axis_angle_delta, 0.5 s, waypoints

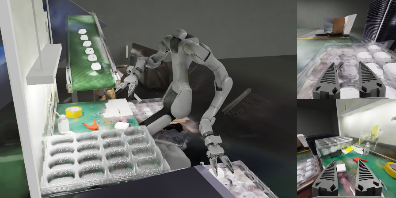R 433 22 459, 65 67 -37, 72 -70 -1, 87. L 0 630 117, 8 86 -50, 100 -9 1, 94. Camera 883 1744 1064, -33 -88 -34, -94 35 0

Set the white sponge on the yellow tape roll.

right position: 0.0 0.0 0.0; gripper: 8.8
left position: 0.0 -0.1 1.4; rotation: -0.15 0.81 -0.56 0.6; gripper: 9.6
